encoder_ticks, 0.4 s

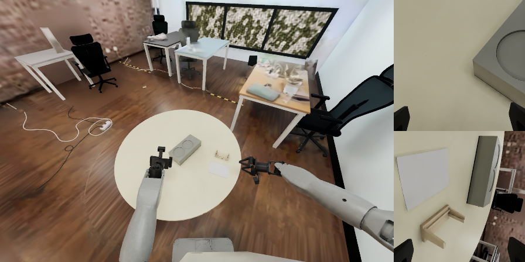R joints -22 -55 57 78 63 38 -19, 533 -242 133, 32 83 -45, 14 42 89, 84. L joints -6 8 0 -95 0 39 0, 587 285 133, 76 8 -64, -2 -99 -14, 89. Torso joints -127. Base. Camera 159 63 893, 66 -1 -75, -1 -100 1
1796,1417,2697,2932,2763,2485,1837,84,1975,2143,2043,966,2050,2493,2044,89,-127,0,0,2048

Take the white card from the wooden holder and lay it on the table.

1799,1419,2700,2933,2763,2485,1838,84,1975,2143,2043,966,2050,2493,2044,89,-127,0,0,2048
